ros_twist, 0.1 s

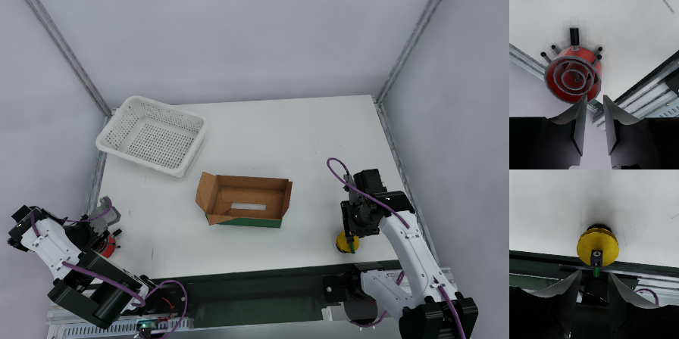R 140 -299 106, 16 1 -99, 4 -100 0, 38. L 153 467 108, 26 -20 -94, -75 -65 -7, 25. Camera -85 13 959, 48 -3 -88, -6 -100 0

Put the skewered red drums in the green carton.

right_twist: {linear: {x: 0.000, y: 0.000, z: 0.000}, angular: {x: 0.00, y: 0.00, z: 0.00}}
right_gripper: {position: 0.038}
left_twist: {linear: {x: -0.002, y: -0.001, z: -0.010}, angular: {x: 0.00, y: 0.00, z: 0.00}}
left_gripper: {position: 0.026}
